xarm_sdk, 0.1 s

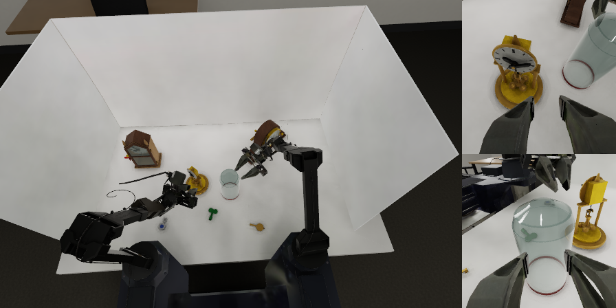R 342 -78 119, -51 82 -25, 85 53 -2, 40. L 276 129 132, 61 -47 -64, -52 -85 12, 28. Camera -163 -31 1092, 53 -1 -85, -6 -100 -2
right.set_servo_cartesian([342.3, -77.8, 119.2, -176.0, -75.3, 118.0])
right.set_gripper_position(518)
left.set_servo_cartesian([276.1, 128.5, 132.4, 169.3, -49.5, -23.3])
left.set_gripper_position(358)

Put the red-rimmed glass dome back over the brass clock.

right.set_servo_cartesian([344.6, -78.1, 116.6, -174.7, -75.1, 117.0])
right.set_gripper_position(507)
left.set_servo_cartesian([258.8, 91.3, 158.0, 181.3, -55.7, -43.9])
left.set_gripper_position(504)
